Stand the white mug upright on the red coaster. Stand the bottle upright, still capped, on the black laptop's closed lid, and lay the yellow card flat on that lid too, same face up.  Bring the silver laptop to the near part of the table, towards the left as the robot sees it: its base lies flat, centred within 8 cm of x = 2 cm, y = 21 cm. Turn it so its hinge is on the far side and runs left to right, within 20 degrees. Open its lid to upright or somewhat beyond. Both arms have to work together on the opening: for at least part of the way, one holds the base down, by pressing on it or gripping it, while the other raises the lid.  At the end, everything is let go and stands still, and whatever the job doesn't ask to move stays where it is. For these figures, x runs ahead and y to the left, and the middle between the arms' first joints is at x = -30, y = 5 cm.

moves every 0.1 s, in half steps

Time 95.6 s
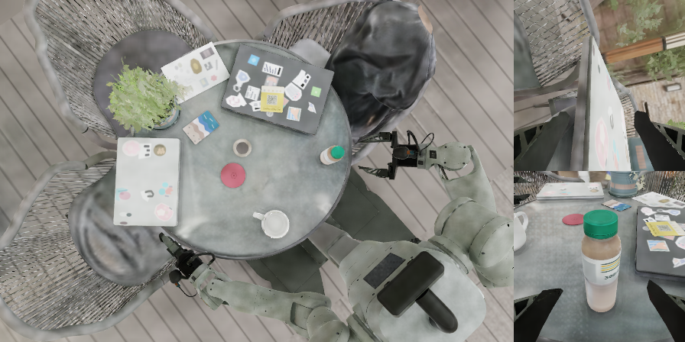C587 R581774278412547507508500600082e662731198 L416797209426523564499405532061e539756158

L435526518516492465500
L435526518515492466500
L450516517512494475500
L466510513510496482500
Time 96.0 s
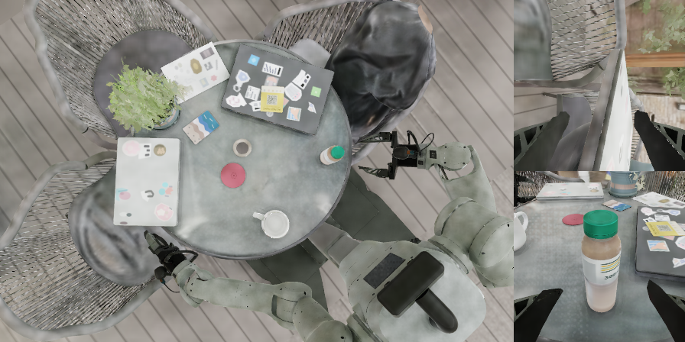C587 R581774278412547507508500600082e663731198 L404803210429534562477406525061e527754165

L486506511507498490500
L498502510
L507504510
L507504507
L507504507
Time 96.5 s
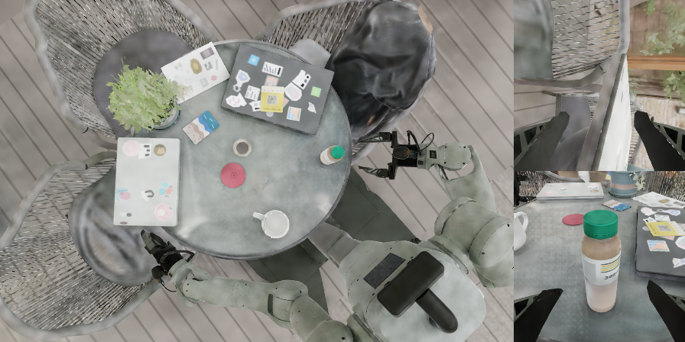C587 R581774278412547507508500600082e663731198 L403803211429534562474406523061e524753166

L507504507
L504502504
hold
hold
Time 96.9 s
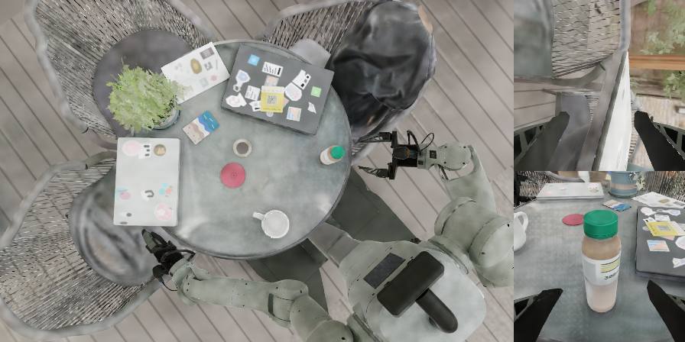C587 R581774278412547507508500600082e662732198 L403803212430534562474406523061e525753167

hold
R487504501
R472510502
R448516506
R432520507
